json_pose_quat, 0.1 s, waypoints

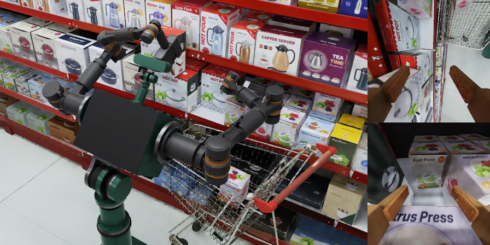R 867 -177 181, 88 -4 -47, -5 -100 -1, 55. L 601 91 357, 44 -7 -89, -90 -1 -44, 51. Base. Head 0 30. Camera -824 -908 1237, 69 46 -56, 56 -83 0
{"right": {"position": [0.867, -0.177, 0.181], "rotation": [0.009, 0.858, -0.026, 0.513], "gripper": 0.055}, "left": {"position": [0.601, 0.091, 0.357], "rotation": [0.137, -0.685, 0.691, -0.185], "gripper": 0.051}, "base": [0.000, 0.000, 0.000], "head": [0.000, 0.521]}

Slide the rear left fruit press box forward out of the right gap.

{"right": {"position": [0.850, -0.170, 0.181], "rotation": [0.009, 0.858, -0.030, 0.513]}, "left": {"position": [0.601, 0.092, 0.357], "rotation": [0.139, -0.687, 0.690, -0.181], "gripper": 0.050}, "head": [0.000, 0.524]}
